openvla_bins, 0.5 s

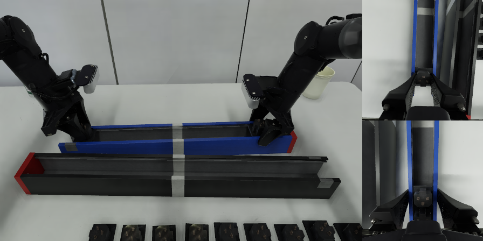R 181 24 572, -29 75 60, -5 -64 77, 62. L -219 19 546, 33 72 61, 5 63 -77, 32. Camera 435, 0 -76 -65

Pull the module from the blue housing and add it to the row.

128 128 128 128 128 128 129 85 129 127 128 128 128 54
